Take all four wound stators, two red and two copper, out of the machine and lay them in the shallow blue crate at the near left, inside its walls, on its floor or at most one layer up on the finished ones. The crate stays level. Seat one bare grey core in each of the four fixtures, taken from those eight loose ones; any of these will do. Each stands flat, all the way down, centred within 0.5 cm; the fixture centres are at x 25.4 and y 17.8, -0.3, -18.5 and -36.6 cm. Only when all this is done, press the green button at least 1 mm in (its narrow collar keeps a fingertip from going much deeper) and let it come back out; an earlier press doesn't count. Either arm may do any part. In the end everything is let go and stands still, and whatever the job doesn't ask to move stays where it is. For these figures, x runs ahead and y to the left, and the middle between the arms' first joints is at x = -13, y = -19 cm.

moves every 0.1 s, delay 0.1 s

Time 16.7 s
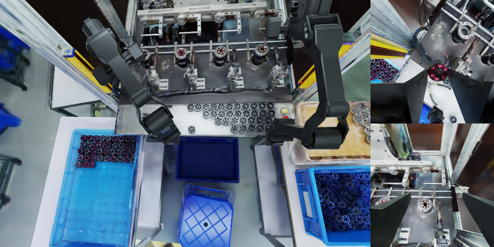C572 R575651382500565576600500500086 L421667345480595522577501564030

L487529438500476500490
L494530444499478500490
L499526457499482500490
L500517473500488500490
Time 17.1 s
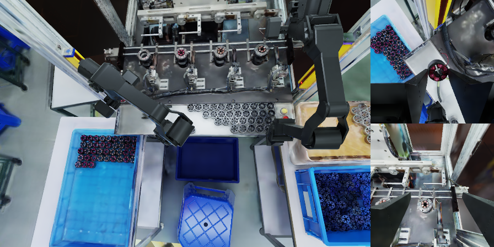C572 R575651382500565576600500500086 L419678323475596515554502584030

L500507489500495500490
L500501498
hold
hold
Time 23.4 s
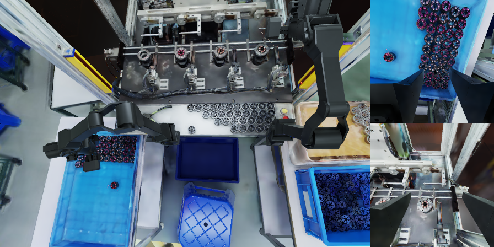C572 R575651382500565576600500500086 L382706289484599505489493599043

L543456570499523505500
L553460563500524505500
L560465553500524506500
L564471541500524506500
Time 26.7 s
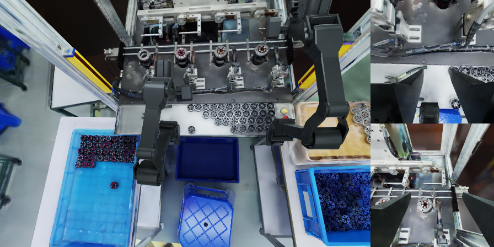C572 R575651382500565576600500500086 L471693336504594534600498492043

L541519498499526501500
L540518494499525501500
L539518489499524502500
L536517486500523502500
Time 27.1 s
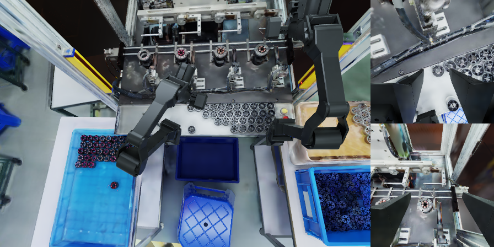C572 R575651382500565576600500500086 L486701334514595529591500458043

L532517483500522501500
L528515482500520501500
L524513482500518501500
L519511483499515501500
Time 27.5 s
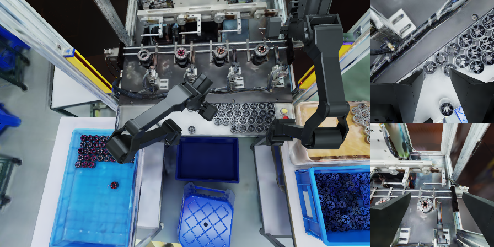C572 R575651382500565576600500500086 L498707327520595524575501434043

L514509486499511501500
L510507489500508500500
L506504493500505500500
L503502497
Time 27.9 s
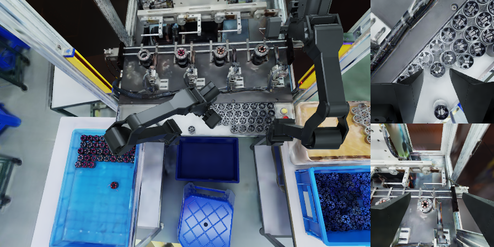C572 R575651382500565576600500500086 L502709323522595521566501425043

hold
hold
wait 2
L499506500
L499512500
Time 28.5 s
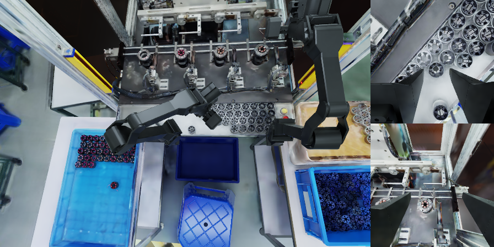C572 R575651382500565576600500500086 L502710322522595521566501425043

L499515499
L499512499
L499511499
L500511500
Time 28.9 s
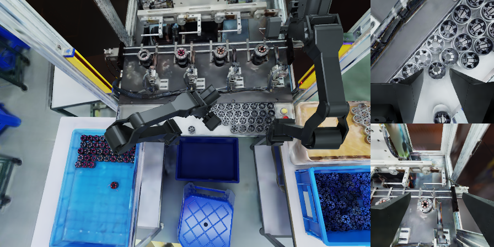C572 R575651382500565576600500500086 L501715322522595521566501425043

L500507500
L500505500
L500505499
L500504500500500500460
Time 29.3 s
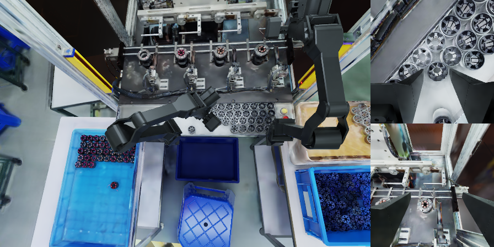C572 R575651382500565576600500500086 L501718322522595521566501425043

L500502500500500500460
L500498499500500500468
L500498500500500500469
L499499500500500500469
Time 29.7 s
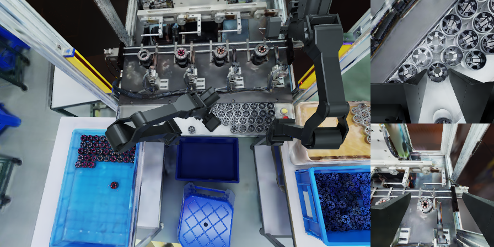C572 R575651382500565576600500500086 L501718322522595521566502425032

L500500500500500499469
L500494500
L500488499
L501485500
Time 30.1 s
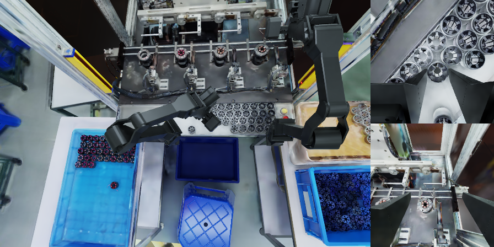C572 R575651382500565576600500500086 L501715322522595521567501425032

L501485500
L501485500
L500488500
L500495500
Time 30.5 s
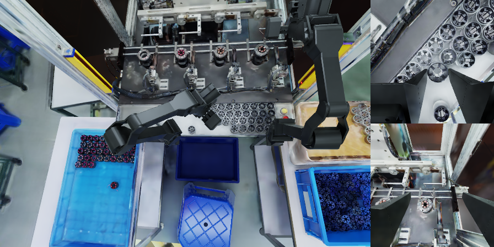C572 R575651382500565576600500500086 L501710322522595521566501425032

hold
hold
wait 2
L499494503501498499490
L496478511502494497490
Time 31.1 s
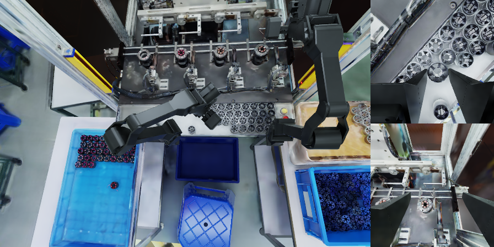C572 R575651382500565576600500500086 L501709323523595522567501426032

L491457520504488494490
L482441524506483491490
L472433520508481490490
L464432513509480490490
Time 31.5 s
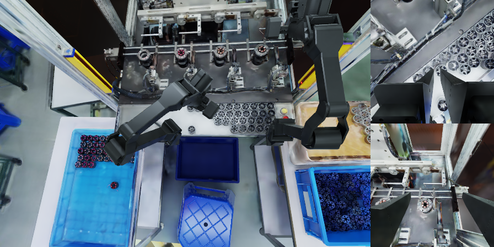C572 R575651382500565576600500500086 L495688331526590535581498442000

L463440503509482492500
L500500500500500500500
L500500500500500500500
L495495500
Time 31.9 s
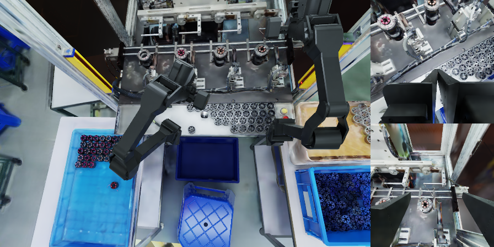C572 R575651382500565576600500500086 L490679333527587541586497450000

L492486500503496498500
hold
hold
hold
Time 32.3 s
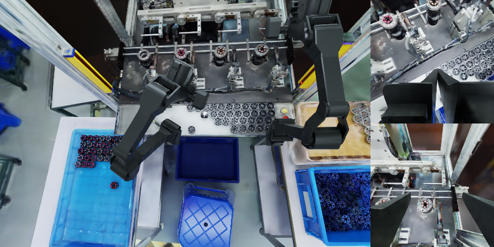C572 R575651382500565576600500500086 L487675332528585545588496453000

hold
L503503500498502501500
L510513499493505505500
L518526496487509509500
L523537491482513513500
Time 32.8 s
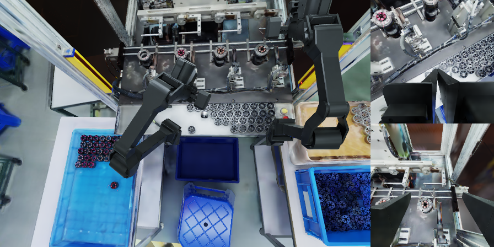C572 R575651382500565576600500500086 L491680331525590535585497447000

L524544486480514516500
L521545480481515518500
L515541478483514518500
L509533480487511515500
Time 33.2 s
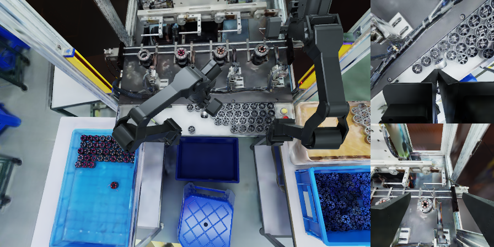C572 R575651382500565576600500500086 L499697324504600505573500432000

L504521487492507510500
L502509494497503504500
L501502499
hold
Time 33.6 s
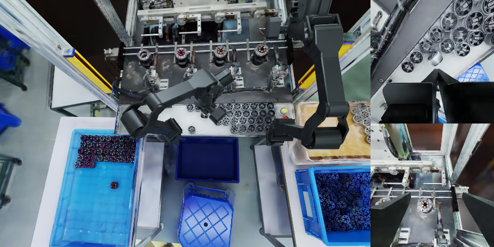C572 R575651382500565576600500500086 L500702321496600499569502427000

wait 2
L500504500
L500509500
L500511500
L501509501
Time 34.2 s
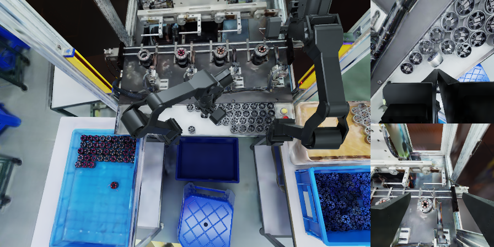C572 R575651382500565576600500500086 L500705321496600499569502427000

L500506501
L500506500
L500507500
L500507500
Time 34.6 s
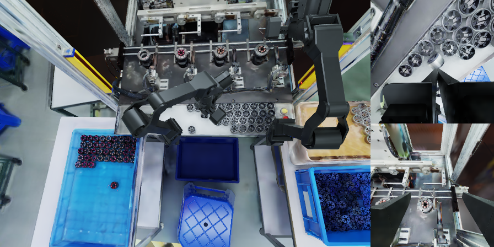C572 R575651382500565576600500500086 L500708321496600499569502427000

L500506500
L500504500
L500504499
L500504500
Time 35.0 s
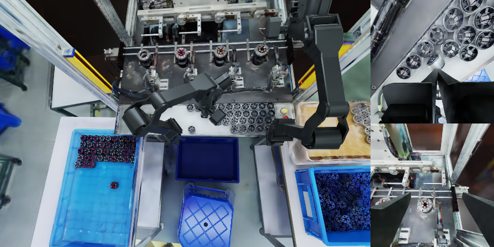C572 R575651382500565576600500500086 L500710321496600499569502428000

L500505500
L500504500
L500504500
L500504500
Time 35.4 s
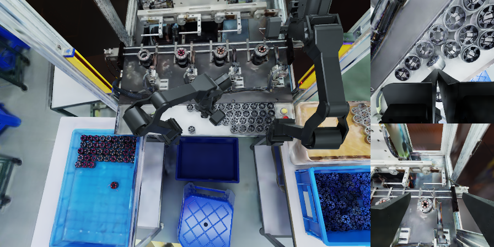C572 R575651382500565576600500500086 L500711321496600499569502428000

L500504500
L500504500
L500505500
L500505500
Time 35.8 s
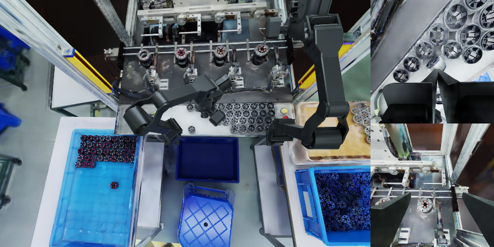C572 R575651382500565576600500500086 L500713321496600499569502428000

L500503500
hold
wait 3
L499500496
L499500493
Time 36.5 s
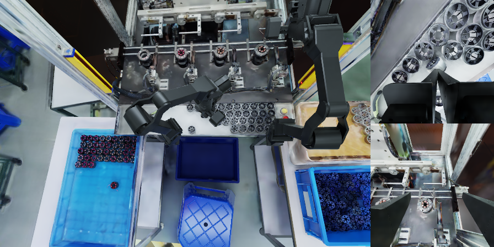C572 R575651382500565576600500500086 L500713321497600499569502427000

L498500491
L498500491
L498500491
L499500491
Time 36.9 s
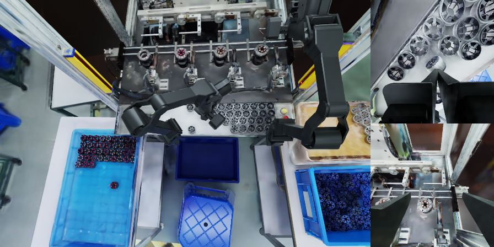C572 R575651382500565576600500500086 L499713318496600499569502427000

L499500491
L499500491
L499500491
L499500491
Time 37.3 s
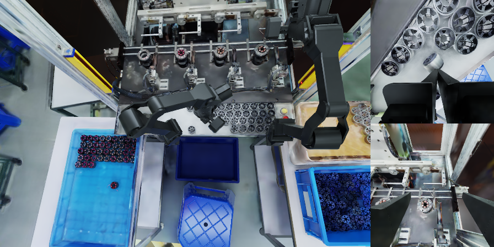C572 R575651382500565576600500500086 L499713314496600499569502427000

L498500491
L498500492
L500495495
L501490498
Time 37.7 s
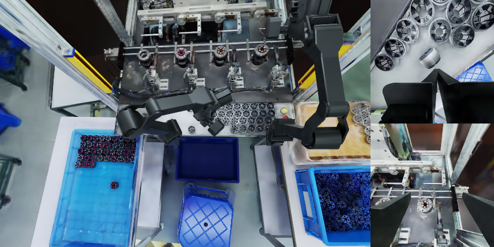C572 R575651382500565576600500500086 L498713311496600499569502427000

L501486500500500500522
L500485501500500500522
L500489501500500500518
L500490500500500499520
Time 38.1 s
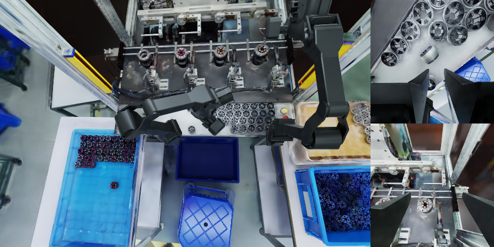C572 R575651382500565576600500500086 L498708311496600499569502428023

L500488500500500499521
L501492500500500500510
L501497500
hold
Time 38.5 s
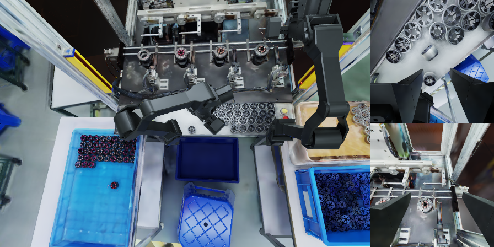C572 R575651382500565576600500500086 L498705311496600499569502427044

hold
hold
L501503505500500499471
L502507510500500500471
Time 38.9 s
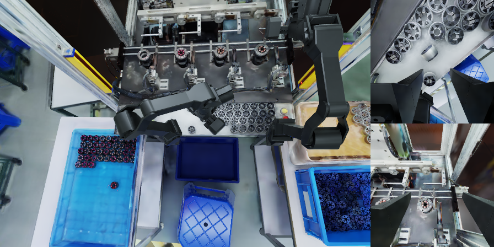C572 R575651382500565576600500500086 L499706312496600499569502428030

L502508511500500500485
L501510505500500500492
L500512501500500500483
L500511500
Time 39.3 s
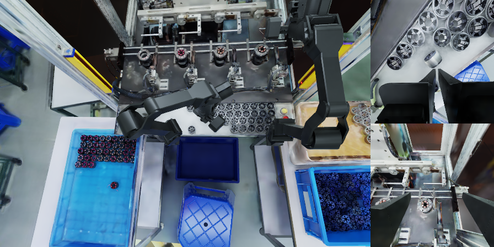C572 R575651382500565576600500500086 L499710314496600499569502428000

L500509500
L499508500
L499507500
L500505500
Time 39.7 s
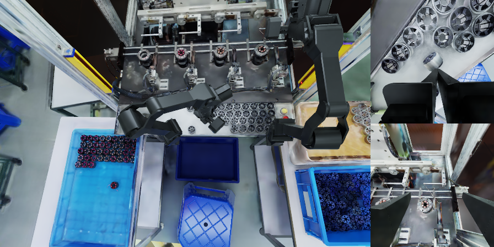C572 R575651382500565576600500500086 L499713314496600499569502428000

L500504500
L500502500
hold
L500501499
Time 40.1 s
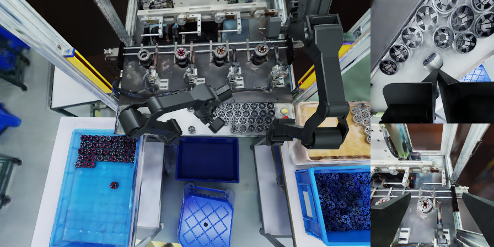C572 R575651382500565576600500500086 L499714314497600499569502428000

L499501497
L499500495
L498500494
L498501493
L499501494
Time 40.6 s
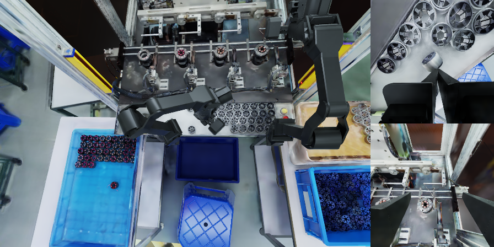C572 R575651382500565576600500500086 L499713312497600499569502428000

L499502493
L498503492
L498504492
L498504492
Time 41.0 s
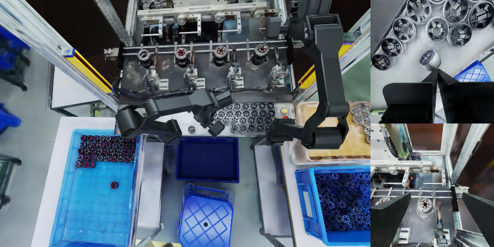C572 R575651382500565576600500500086 L498714309497600499569502427000

L498502493
L499501493
L499500493
L499500493
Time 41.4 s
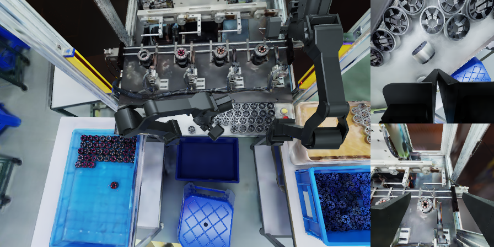C572 R575651382500565576600500500086 L498715307496600499569502428000

L499495494
L499491496
L501488501500500500515
L501487504500500500515
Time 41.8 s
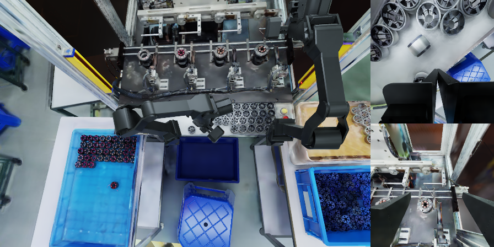C572 R575651382500565576600500500086 L498712305496600499569502428001

L501491504500500500513
L501491505500500500526
L501489506500500499529
L501489505500500500516
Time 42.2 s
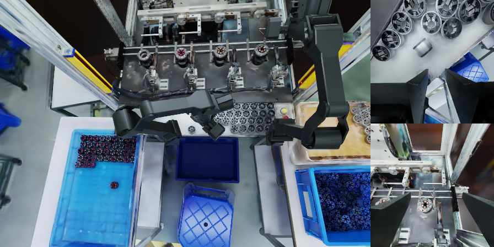C572 R575651382500565576600500500086 L498708308497600499569502428047

L500494502
L501498501
hold
hold
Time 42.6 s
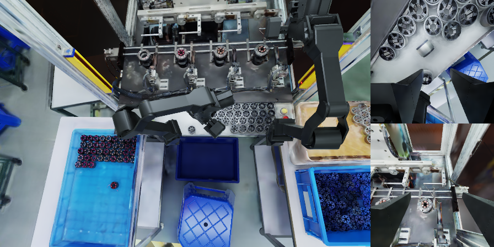C572 R575651382500565576600500500086 L498706308496600499569502428045

L500500501501499500500
L500502502503495500500
L499503504506491501500
L500504506508486501500
L501505509510483500500
L501505509512480499500
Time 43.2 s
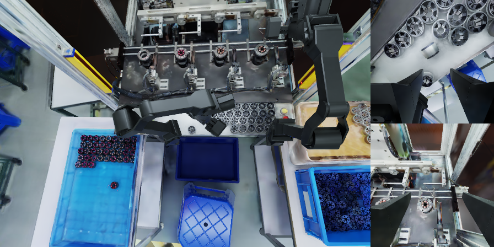C572 R575651382500565576600500500086 L498708310494599509580510441045

L501505510513479498500
L502503510513479497500
L502503510513480495500
L503502508512482494500
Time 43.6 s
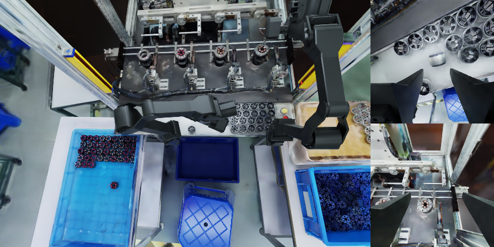C572 R575651382500565576600500500086 L499710314493596526594516468045

L504501506510485494500
L503500505507489495500
L502500503505493497500
L500500501502497499500
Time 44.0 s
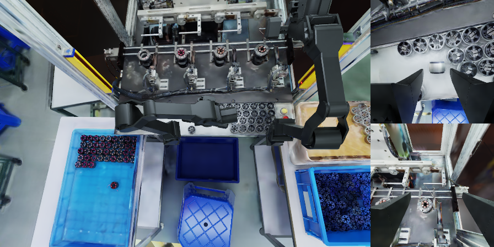C572 R575651382500565576600500500086 L500710317494593536598512486045

hold
hold
hold
hold
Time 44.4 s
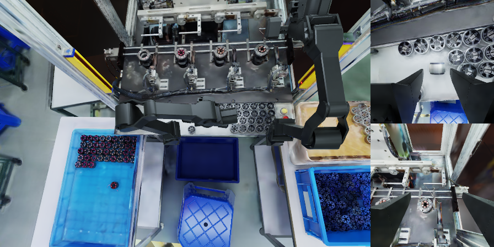C572 R575651382500565576600500500086 L500710317494593536598512487045

L501504501
L501507500
L500509500
L500508499
L500507500
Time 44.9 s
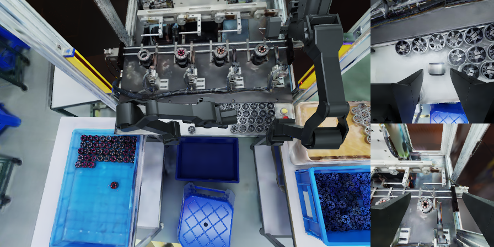C572 R575651382500565576600500500086 L500713317494593536598512487045

L500506501
L500505501
L499505501
L500504501
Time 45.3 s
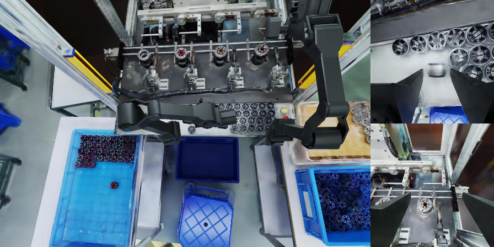C572 R575651382500565576600500500086 L500715317494593536598512487045

L500504501
L500504501
L499505500
L499505501
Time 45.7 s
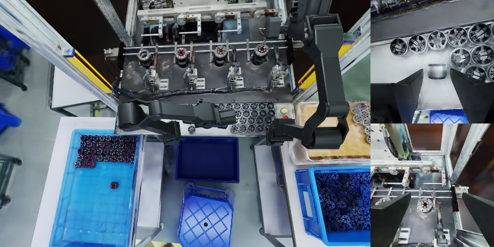C572 R575651382500565576600500500086 L500716317494593536598512487045

L500504501
L500504501
L500504500
L500504500
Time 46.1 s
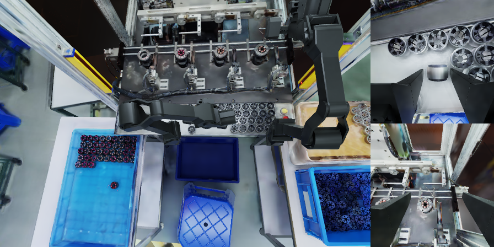C572 R575651382500565576600500500086 L500718318494593536598512487045

L500504501
L500503501
L499502500
hold
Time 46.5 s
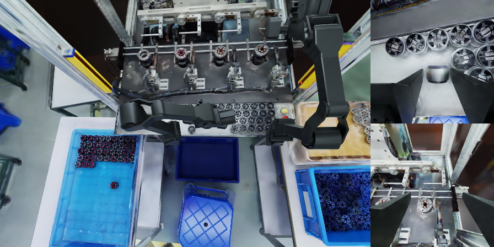C572 R575651382500565576600500500086 L500719318494593536598512487045

hold
hold
hold
L500500500500500500460
L500500500500500500460
